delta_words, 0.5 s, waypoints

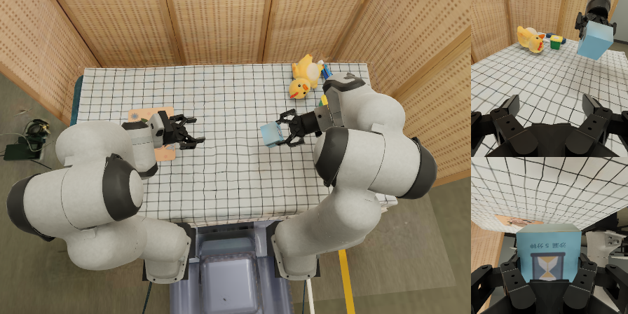R 170 984 424, -89 43 -16, 23 12 -97, 63. L -125 991 443, 85 41 33, 41 -12 -90, 85. Camera 1170, 1 95 32, 100 -1 0

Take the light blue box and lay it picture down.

R left 99 up 17 away 22 tipnear 8 cw 4 tipleft 16 close 40 L right 35 up 16 away 6 tipaway 9 cw 11 tipright 14 open 1
